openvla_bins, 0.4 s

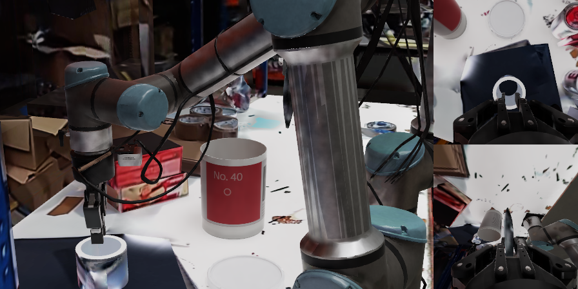R 178 -182 1565, -10 93 -36, 99 5 -14, 25. L -223 167 1220, 1 94 33, 5 33 -94, 28. Camera 670, 0 -94 -33

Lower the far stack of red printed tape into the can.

128 128 128 128 128 128 0 129 146 135 128 128 128 81
